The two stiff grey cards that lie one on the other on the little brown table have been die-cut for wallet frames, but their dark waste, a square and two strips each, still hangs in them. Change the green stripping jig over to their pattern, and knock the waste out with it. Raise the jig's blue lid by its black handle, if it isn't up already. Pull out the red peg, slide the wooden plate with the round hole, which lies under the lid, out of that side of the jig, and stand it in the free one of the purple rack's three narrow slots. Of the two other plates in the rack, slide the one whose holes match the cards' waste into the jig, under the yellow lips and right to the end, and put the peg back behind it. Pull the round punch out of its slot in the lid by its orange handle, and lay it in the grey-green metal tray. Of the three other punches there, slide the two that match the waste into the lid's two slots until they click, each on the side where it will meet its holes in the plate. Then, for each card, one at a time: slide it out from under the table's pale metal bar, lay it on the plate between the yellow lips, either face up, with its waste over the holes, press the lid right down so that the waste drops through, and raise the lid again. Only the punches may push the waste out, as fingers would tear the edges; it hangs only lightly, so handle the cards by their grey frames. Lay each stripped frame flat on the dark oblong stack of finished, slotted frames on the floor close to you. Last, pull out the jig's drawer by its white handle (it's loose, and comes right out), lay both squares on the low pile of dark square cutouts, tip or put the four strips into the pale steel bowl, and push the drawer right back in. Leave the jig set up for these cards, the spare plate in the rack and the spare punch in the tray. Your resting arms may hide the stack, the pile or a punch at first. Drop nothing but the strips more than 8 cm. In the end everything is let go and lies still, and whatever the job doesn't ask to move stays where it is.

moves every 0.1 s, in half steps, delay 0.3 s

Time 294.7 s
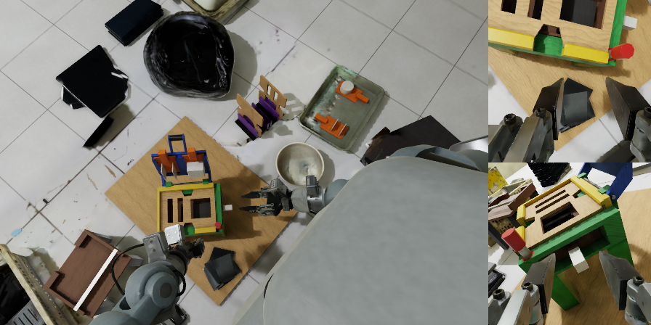C572 R498756299405532501513535593042e633668303 L468739271514591539594476524037e414630173

R497512503517490498500
R498512504514492498500e497506497
R497516497521488497500
R497514503520490498500
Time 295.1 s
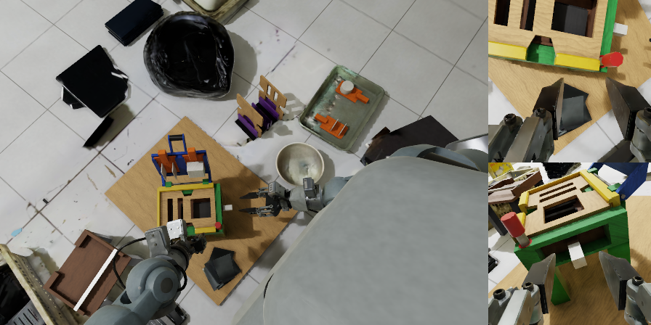C572 R497758299406533498506522597042e632669303 L468739272514591540594475522037e414630174

R496512504518490500500 Le495490510
R496516501520486498500 Le497488511
R497514500519488497500
R499508501511494498500 L502502496
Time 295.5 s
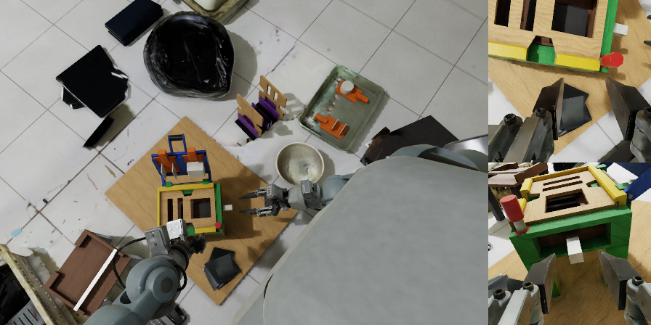C572 R497761298407535494497508600042e631671304 L468738272514591540594476522037e414630175

hold
hold
hold
R480510499
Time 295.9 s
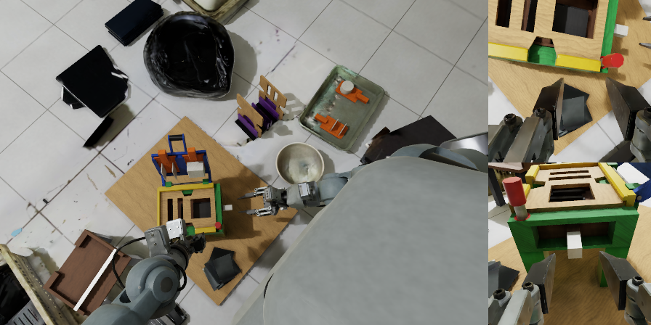C572 R496762298407537492492499600042e630672304 L468738272514591540594476522037e413628176

R462518497
R469510498
R475510499
R476514497
R475510496
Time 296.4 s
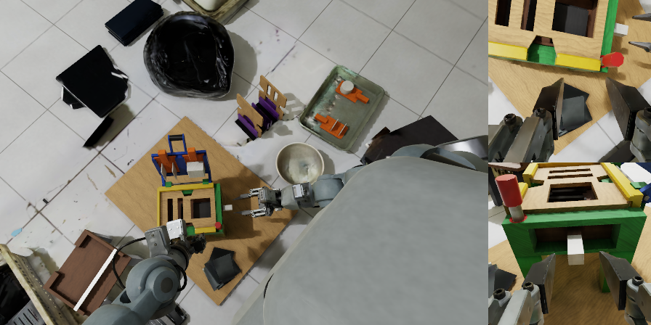C572 R491764298407537492492499600042e627675303 L468738272514591540594476522037e413628176

R482510498
R489506497
R490506498
R487506498
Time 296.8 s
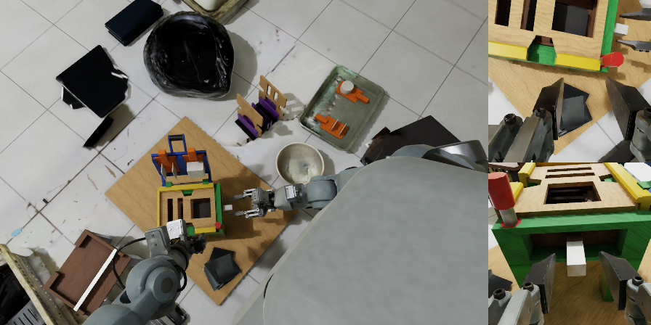C572 R487766297407537493492499600042e624679302 L468738272514591540594476522037e413628176

R487506498
R487506498
R487508498
R493504498499500499460
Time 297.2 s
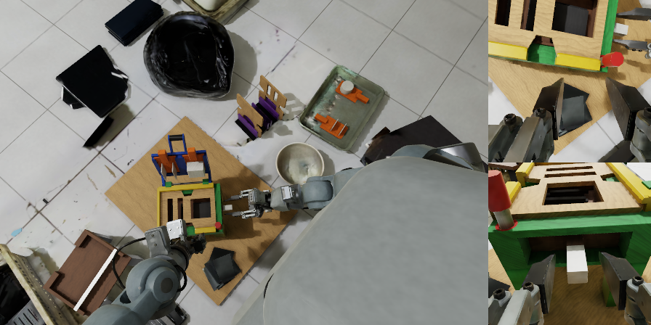C572 R484767297407537493492499600042e623680301 L468738272514591540594476522037e413628176

R499502499499500499460
R499500499499498501471
R499498499499498501485
R499500501500500500485
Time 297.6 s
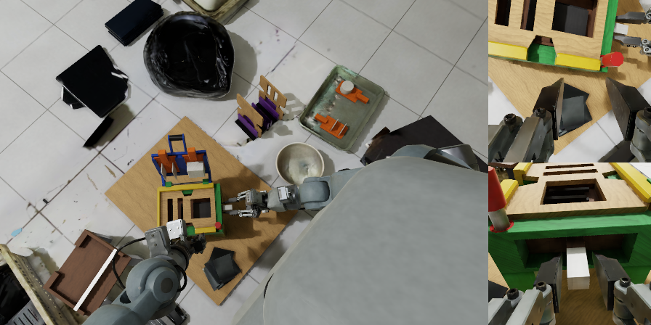C572 R483768297408537492492499600016e621682301 L468738272514591540594476522037e413628176

R500500500500500500485
hold
R514498501
R531496502
R554498503
R566496505
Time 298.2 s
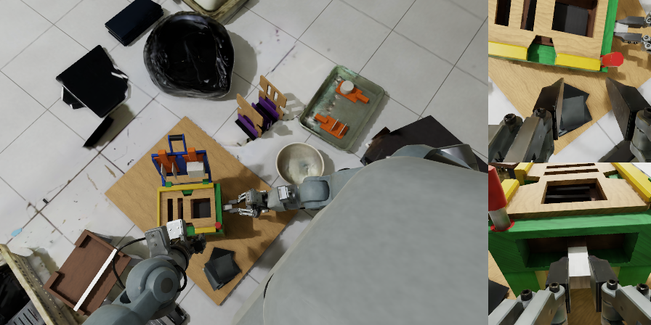C572 R483768297407537491491500600016e622680302 L468738272514591540594476522037e413628176

R572500505
R572500505
R548500503
R547502504
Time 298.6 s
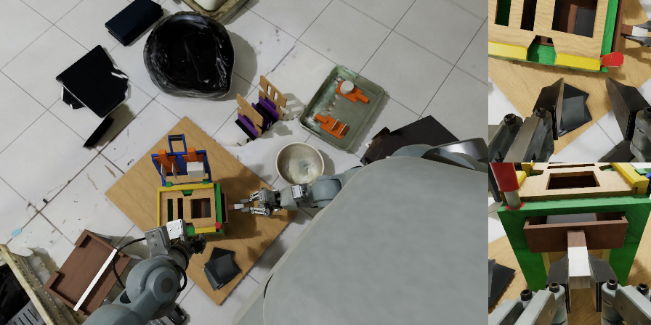C572 R496768298407537491491500600016e627675303 L468738272514591540594476522037e413628176

R549498504
R552502504
R530502503e515488487
R524502503e512492484
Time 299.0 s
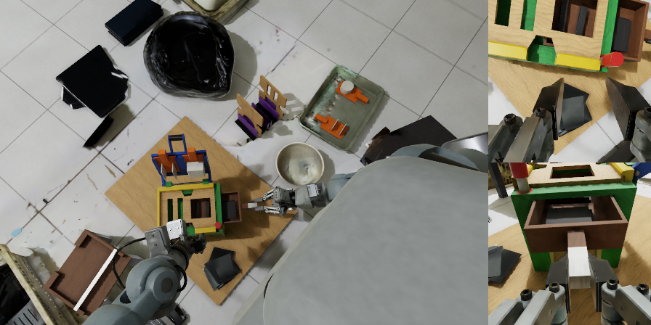C572 R506767299407537491491500600016e632670304 L468738272514591540594476522037e413628176

R524500503
R527500503
R522500504
R518500502
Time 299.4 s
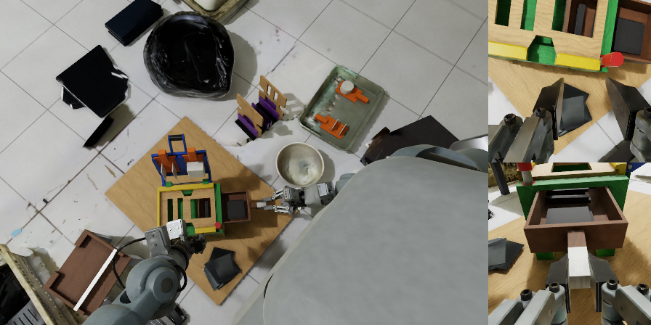C572 R512768299407537492491500600016e634667303 L468738272514591540594476522037e413628176

R517500501
R517500501e509496486
R518502502e509496484
R514502504
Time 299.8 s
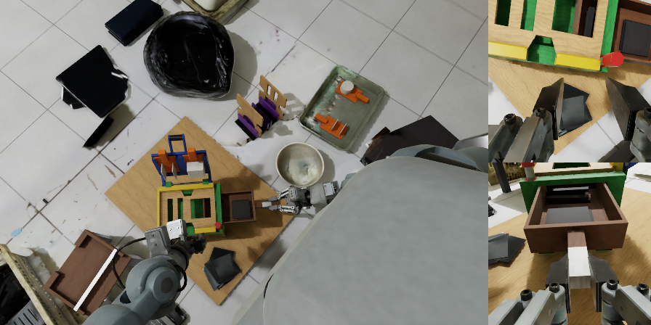C572 R515767299407537491491500600016e636665303 L468738272514591540594476522037e413628176

R507500502
hold
hold
hold
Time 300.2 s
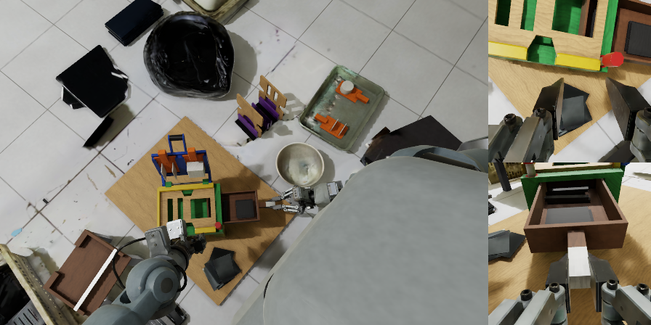C572 R518768300408537492491500600016e637664302 L468738272514591540594476522037e413629177

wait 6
L526496517500502500494
L551490533500504500494
L566484540
L540490526
L542498526503504497494
L552502534501504499494
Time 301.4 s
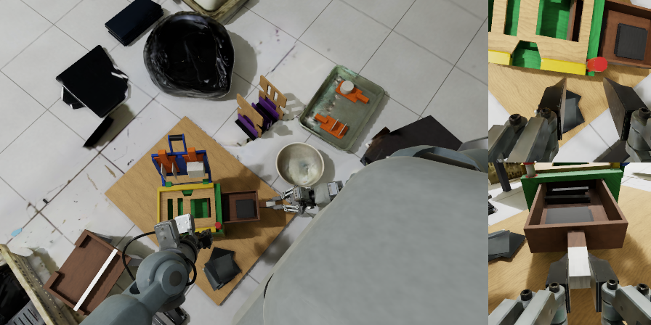C572 R518768300407537492491500600016e637664302 L476737277514591539595476521032e412631184

L553502533500506497495
L549512534503506497489e510546544
L549526537503504497490e515556543
L559530536502506496494
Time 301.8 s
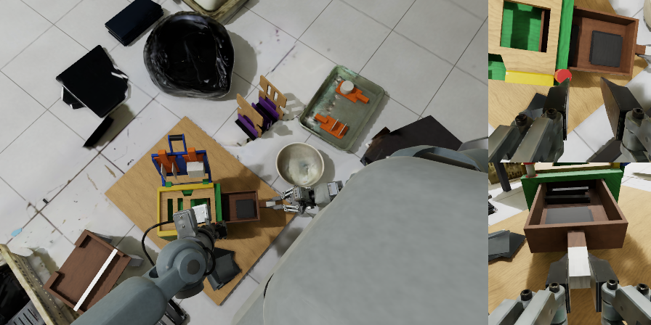C572 R518768300407537492491500600016e637664302 L486737283518590539595474517026e412637196

L533518524
L528524523503502497492
L537538529504502496492
L549546528503504495495
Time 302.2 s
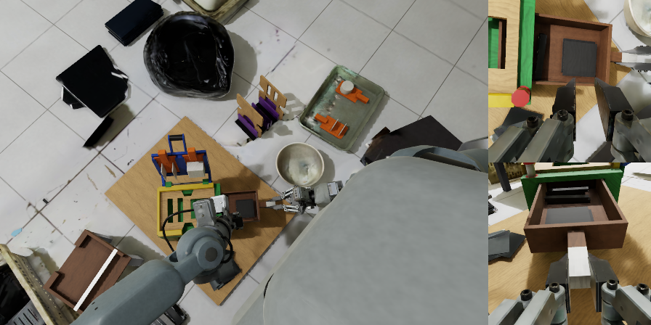C572 R518768300407537492491500600016e637664302 L496741289521589540595472513017e415645205

L530532516
L523532514502502496492e518536508
L524536518502502496492e518540505
L526538514502502496500
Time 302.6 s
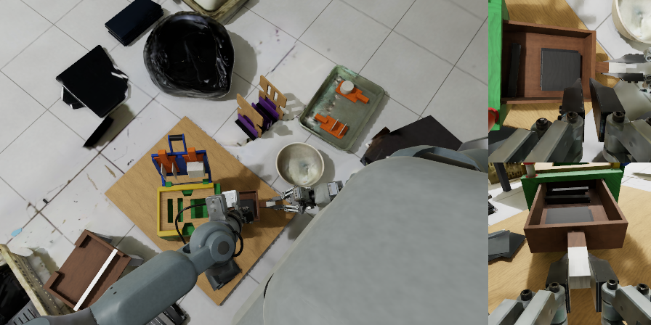C572 R518768300407537492491500600016e637664302 L504748294524587542594469511008e418652211

L518524514
L507526505
L504524504
L501524501
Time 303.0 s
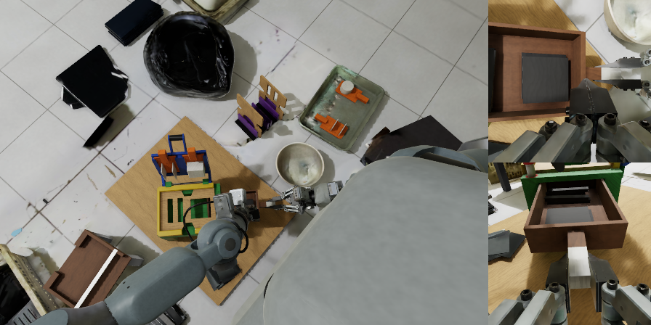C572 R518768300407537492491500600016e637664302 L508754297527586544594466508000e421657213

L501520501
L503518500
L503516500
L501516501
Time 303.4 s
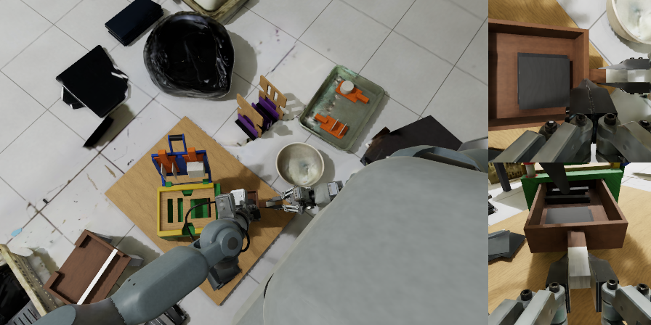C572 R518768300407537492491500600016e637664302 L509759297527586544594466508000e422660214

L501514501
L501508501
hold
hold
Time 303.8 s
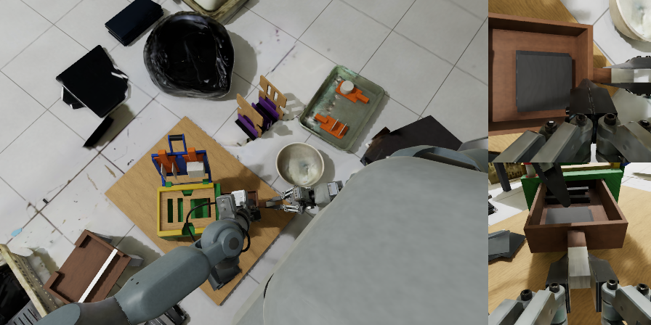C572 R518768300407537492491500600016e637664302 L509761298527586544594466509000e423661214

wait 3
L503514500500500497500
L506526500
L503530497
L507526499
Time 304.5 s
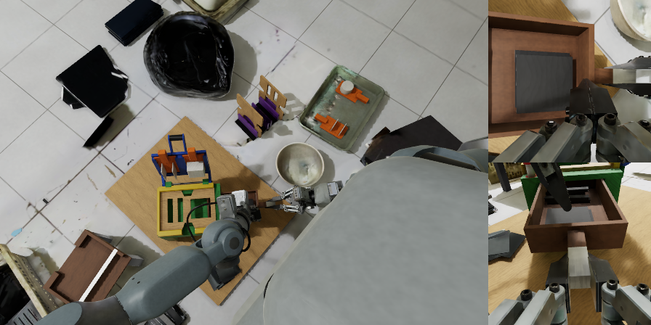C572 R518768300407537492491500600016e637664302 L510762298528585544593465508000e424662214

L504522499
L501520499
L499518499
L499516499
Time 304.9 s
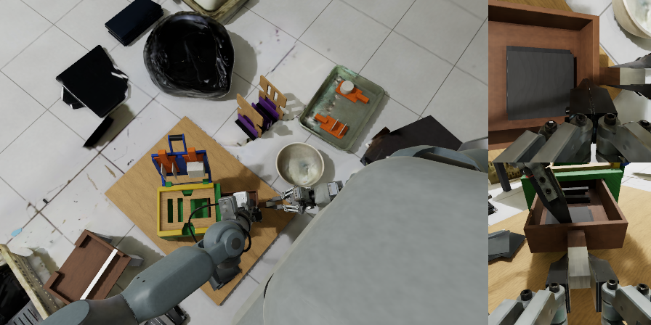C572 R518768300407537492491500600016e637664302 L511768298528585544593465508000e425664215

L489510499501500513500
L480504499499500525500
L495482497498502518514
L503466497498502510506e503504500
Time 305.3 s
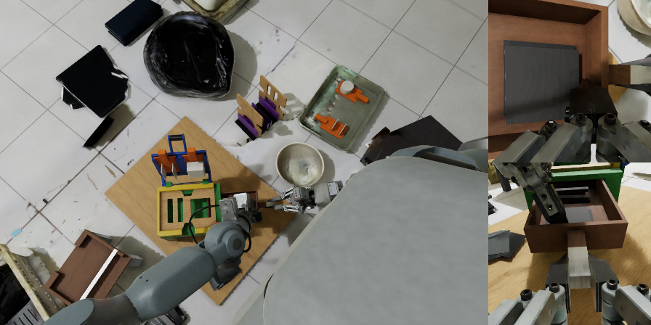C572 R518768300407537492491500600016e637664302 L509771298524586544595469509000e426665216

L487472501499500514524e503504500
L479482500501500516520
L486492499499502511515
L486496499499500511540
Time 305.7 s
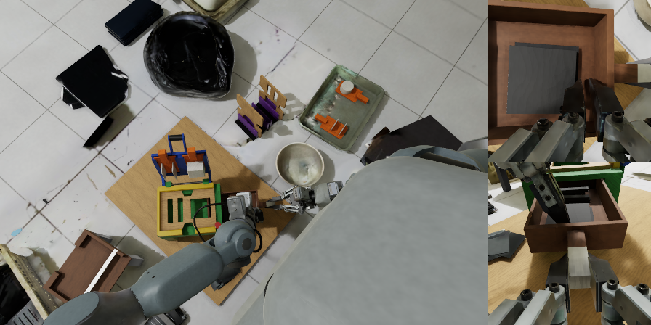C572 R518768300407537492491500600016e637664302 L507767297513590542598481509011e428666219

L483498499499500511540
L485496498500500508535
L483496499498500510516
L486496499498502510506
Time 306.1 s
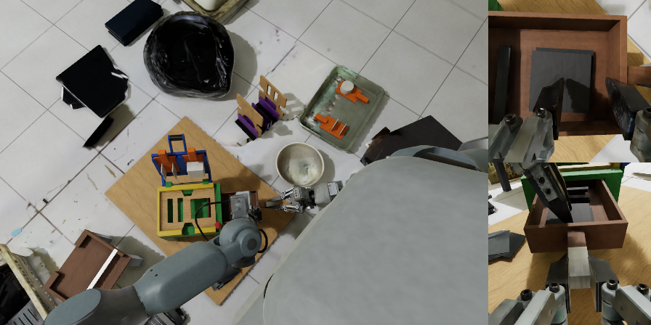C572 R518768300407537492491500600016e637664302 L503766297506591542599490509056e428666220

L486496499501502510500
L483498499501500510500e503506497
L493498498
hold
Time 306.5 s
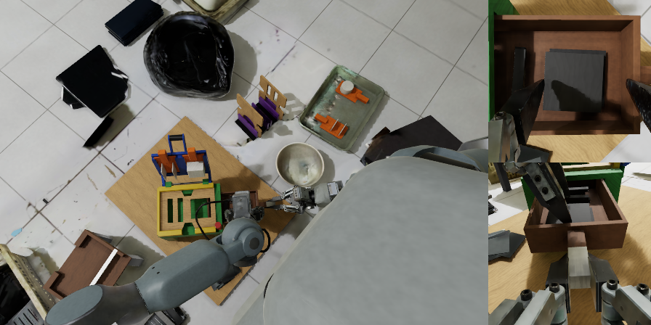C572 R518768300407537492491500600016e637664302 L500765297499591542600497509071e428666222

hold
hold
hold
hold
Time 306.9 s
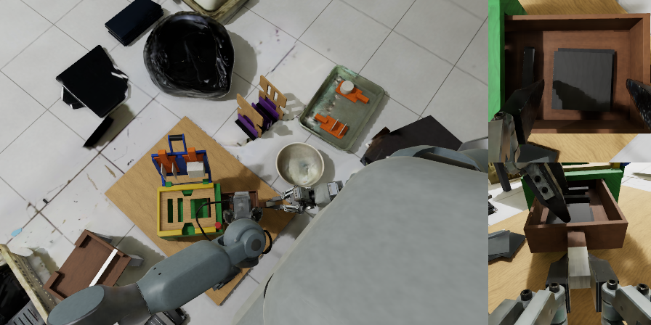C572 R518768300407537492491500600016e637664302 L499765297497591542600499509071e429667221

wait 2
L499510501
L499516501
L500518500
L501512499
L501512499
L503514500
L503518500
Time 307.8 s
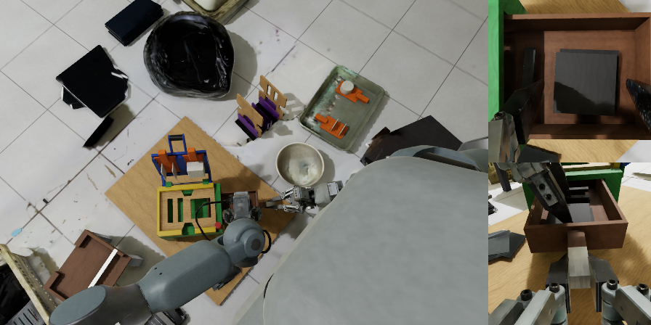C572 R518768300407537492491500600016e637664302 L499768297497591542600499509071e429667221

L503514500e510516493
L501508499499500501460e508514491
L501504499497500500460
L499502501500500500460
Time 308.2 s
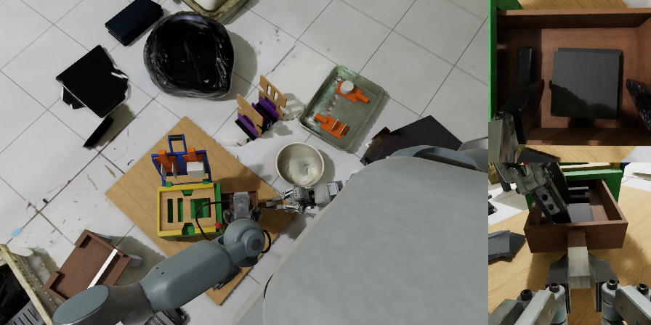C572 R518768300407537492491500600016e637664302 L499770297497591542600499508071e430669221

L499502501500500500460
L500502500500500500460
L501502499500500500460
hold
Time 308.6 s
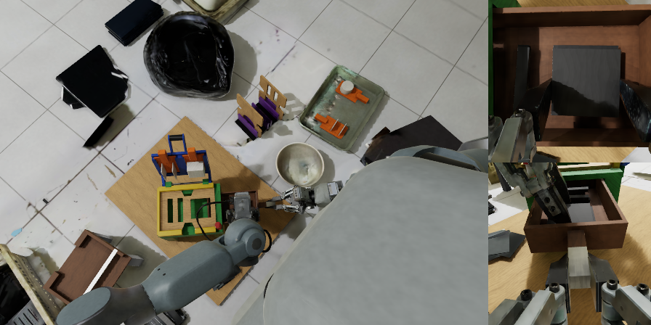C572 R518768300407537492491500600016e637664302 L499770297497591541600500508055e431670220

L500466497493500498490
L500432497486500499490
L497400511492508500490
L500390508493518498490e468444515
L490404498494518500490
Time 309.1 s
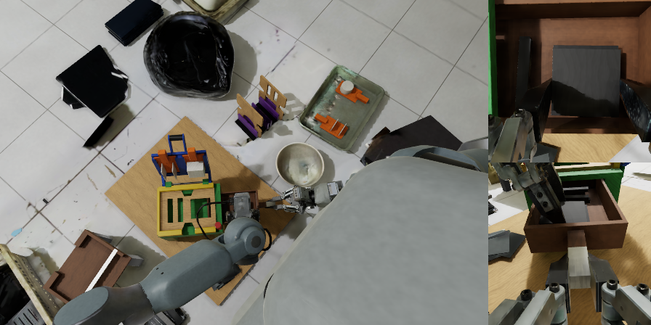C572 R518768300407537492491500600016e637664302 L498765295497594535600500509055e429667221

L489418497497518500490
L483444481497516500490e464424505
L477458475500512500490e463420498
L466480453501512501490
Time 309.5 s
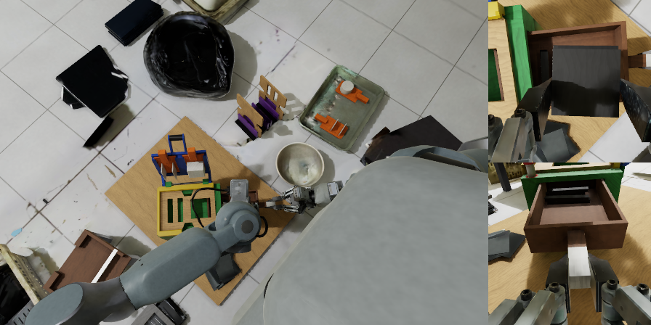C572 R518768300407537492491500600016e637664302 L497746294502596529600499496055e423656223

L465492440503512500490
L480500456500506500490e480452478
L482504459500506500490e481448485
L467508449503508500490
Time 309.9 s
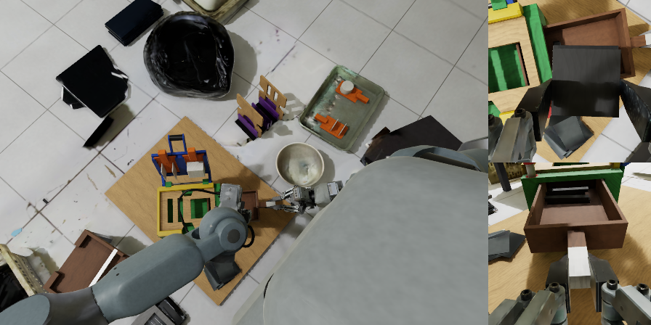C572 R518768300407537492491500600016e637664302 L491741287504595531599500487055e416644218

L460516431500506500490
L479510452e488462468
L483514457501504499490e491460475
L473522449504508499490
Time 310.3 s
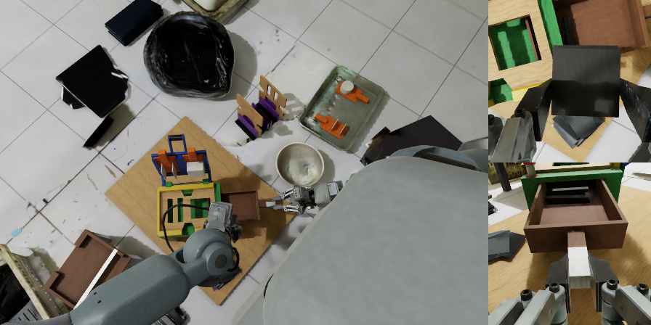C572 R518768300407537492491500600016e637664302 L485742277506594532599500483055e412636208

L473526443
L482534449500504500490
L486546454504506499490e499494472
L490540458e499494487
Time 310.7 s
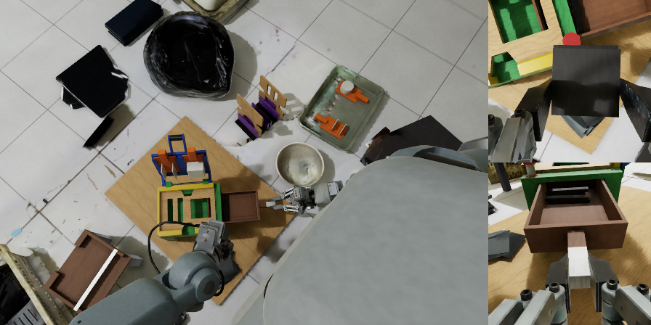C572 R518768300407537492491500600016e637664302 L480746268507594534598500479055e411631199

L492546467497502500490
L498558477503504500490
L502564469
L505566469499502499490
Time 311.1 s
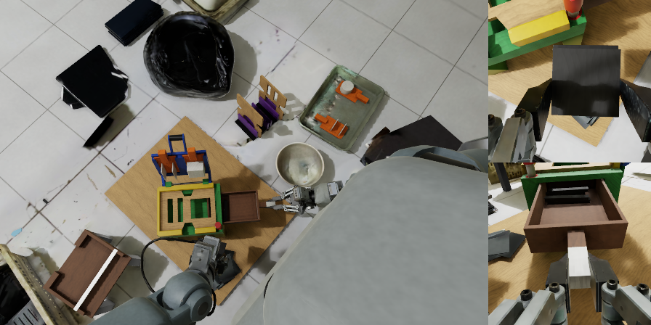C572 R518768300407537492491500600016e637664302 L478753263509593536597500476055e411631195

L506568476501502499490e510546491
L504574472501502499490e513550488
L502550482
L501552483
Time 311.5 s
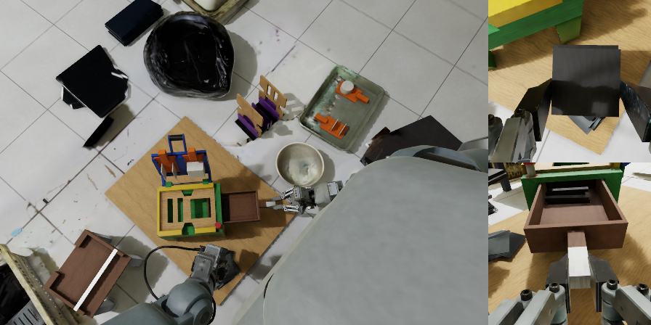C572 R518768300407537492491500600016e637664302 L479766258510592538596500474055e412637195

L505562485501502499490
L506570476501504499490
L501552480
L499544487e512530495
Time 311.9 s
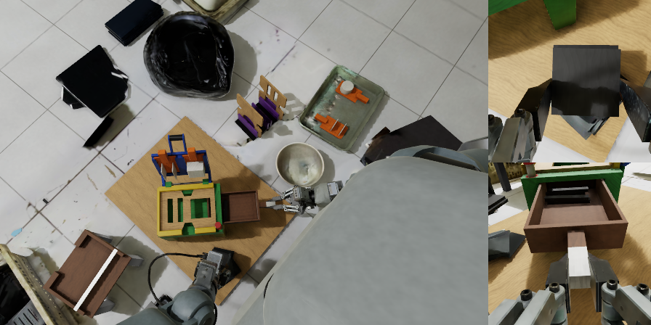C572 R518768300407537492491500600016e637664302 L480777255511591539596500473055e414645194

L502540496e512530495
L499538496
L500530500
L500524500
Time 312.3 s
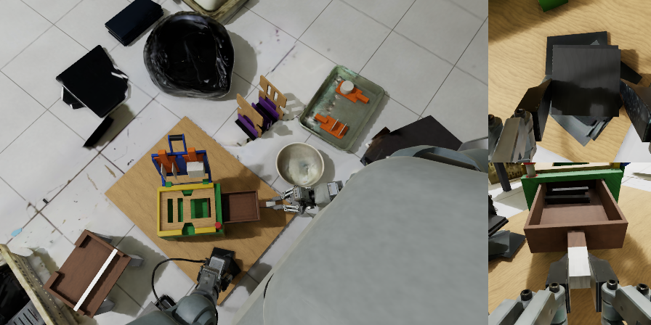C572 R518768300407537492491500600016e637664302 L480787252512591539596500472055e417651195

L500518500
L500516500
L501516501
L501516501
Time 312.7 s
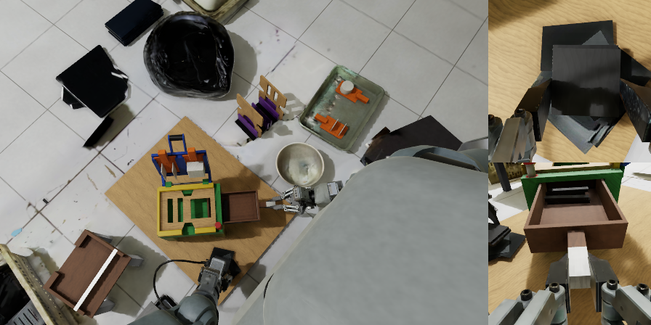C572 R518768300407537492491500600016e637664302 L480792252512591539596500472055e418655196

L500516500
L500510500
L501504501
hold
